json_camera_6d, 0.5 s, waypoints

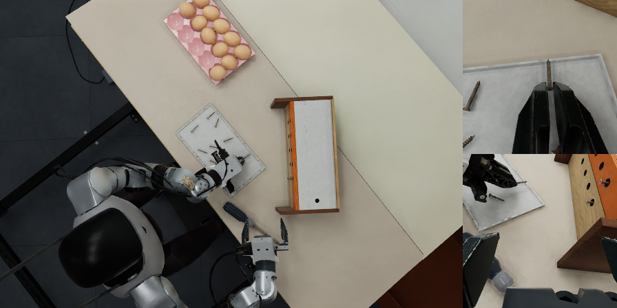R 85 178 1103, 2 -85 53, 99 -8 -15, 82. L 26 18 1194, 66 -43 62, 56 83 -2, 5. Camera 1221, 0 -4 -100
{"right": {"position": [0.085, 0.178, 1.103], "rotation": [-0.169, -0.521, -0.837, 0.985, -0.075, -0.152], "gripper": 0.082}, "left": {"position": [0.026, 0.018, 1.194], "rotation": [0.502, -0.358, -0.787, 0.557, 0.830, -0.023], "gripper": 0.005}}

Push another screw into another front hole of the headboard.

{"right": {"position": [0.085, 0.178, 1.103], "rotation": [-0.169, -0.521, -0.837, 0.985, -0.075, -0.152], "gripper": 0.082}, "left": {"position": [0.094, 0.029, 1.160], "rotation": [0.537, -0.116, -0.835, 0.148, 0.988, -0.043], "gripper": 0.000}}
